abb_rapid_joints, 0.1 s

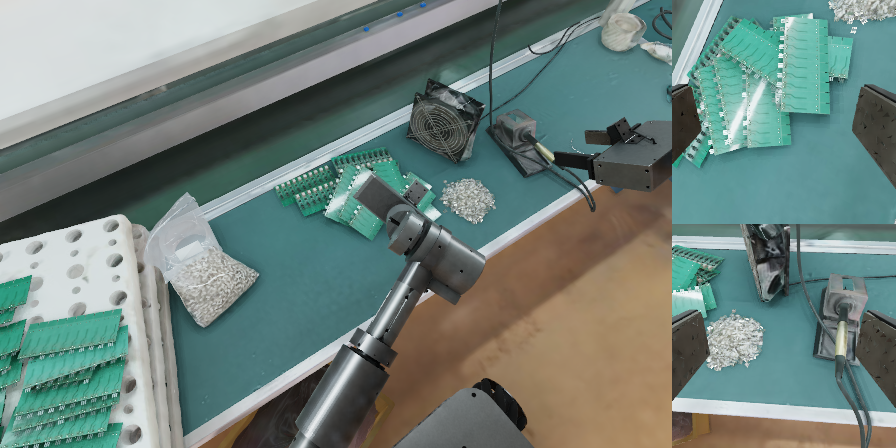R joints 60 -106 -68 -134 31 56 -10, 368 -440 207, 78 0 -62, -1 -100 -1, 78. L joints 40 120 -54 -73 -9 69 7, 486 -125 155, 43 -46 -78, -90 -30 -32, 78. Camera 217 215 810, 40 -30 -86, -59 -80 0
T_ROB_R: MoveAbsJ [60.0,-105.9,-67.5,-134.5,31.2,55.6,-9.6], vmax, fine, tool0;
T_ROB_R: g_MoveTo 78.0;
T_ROB_L: MoveAbsJ [40.2,120.1,-53.7,-73.2,-8.6,69.0,6.5], vmax, fine, tool0;
T_ROB_L: g_MoveTo 78.0;

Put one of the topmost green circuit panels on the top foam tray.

T_ROB_R: MoveAbsJ [59.7,-105.7,-67.4,-134.4,31.5,55.3,-9.7], vmax, fine, tool0;
T_ROB_L: MoveAbsJ [34.6,121.8,-52.1,-62.1,-11.8,60.8,6.5], vmax, fine, tool0;
